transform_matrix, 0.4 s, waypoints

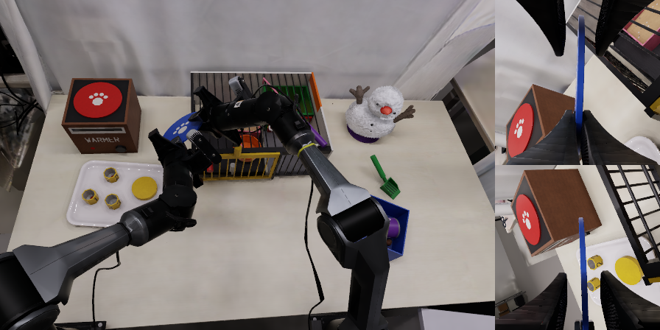R 460 38 248, 31 69 -65, -34 -56 -76, 25. L 406 85 237, 89 11 -45, -32 -56 -76, 4. Camera 3 3 867, 48 -11 -87, -3 -99 10
right matrix: 0.890 -0.338 0.305 0.460 -0.451 -0.561 0.694 0.038 -0.063 -0.756 -0.652 0.248; gripper: 0.025
left matrix: 0.336 -0.321 0.886 0.406 -0.821 -0.561 0.108 0.085 0.462 -0.763 -0.452 0.237; gripper: 0.004

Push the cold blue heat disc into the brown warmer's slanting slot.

right matrix: 0.886 -0.343 0.312 0.449 -0.459 -0.558 0.691 0.002 -0.063 -0.756 -0.652 0.278; gripper: 0.026
left matrix: 0.336 -0.321 0.885 0.406 -0.820 -0.561 0.108 0.085 0.462 -0.763 -0.452 0.237; gripper: 0.000
